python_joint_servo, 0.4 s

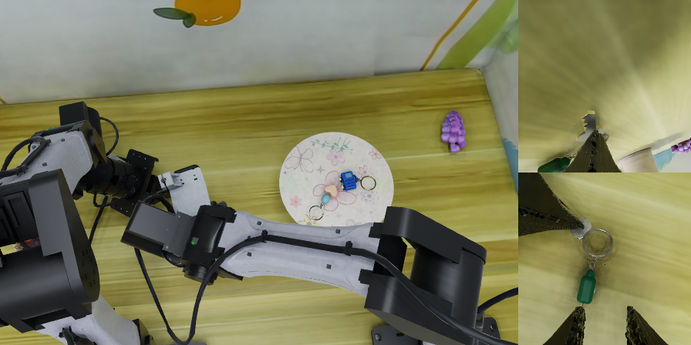R joints 68 111 76 -37 24 49, 220 133 50, 48 11 -87, 25 -97 2, 28. L joints 11 104 55 -46 36 -48, 284 181 16, 3 -60 -80, 86 -40 33, 0. Camera -10 52 834, 36 -3 -93, -8 -100 0
right.servo_j([1.188, 1.937, 1.322, -0.640, 0.411, 0.849])
right.gripper.move(0.028)
left.servo_j([0.185, 1.808, 0.965, -0.811, 0.630, -0.839])
left.gripper.move(0.000)

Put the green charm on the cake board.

right.servo_j([1.220, 2.059, 1.454, -0.696, 0.524, 1.060])
left.servo_j([0.185, 1.820, 0.960, -0.818, 0.591, -0.833])
